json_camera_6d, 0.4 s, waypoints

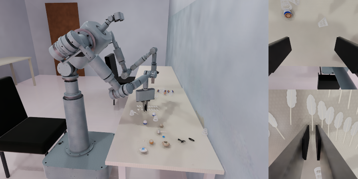R 89 165 1391, 0 94 35, 94 -12 32, 12. L 187 -88 1692, -2 93 36, -9 35 -93, 88. Camera 657, 0 -94 -34
{"right": {"position": [0.089, 0.165, 1.391], "rotation": [-0.347, -0.329, 0.878, 0.938, -0.124, 0.325], "gripper": 0.012}, "left": {"position": [0.187, -0.088, 1.692], "rotation": [0.996, 0.053, -0.076, -0.090, 0.352, -0.932], "gripper": 0.088}}

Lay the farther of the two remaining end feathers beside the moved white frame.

{"right": {"position": [0.089, 0.178, 1.392], "rotation": [-0.347, -0.324, 0.880, 0.938, -0.123, 0.324], "gripper": 0.010}, "left": {"position": [0.187, -0.088, 1.692], "rotation": [0.996, 0.052, -0.075, -0.089, 0.353, -0.931], "gripper": 0.088}}
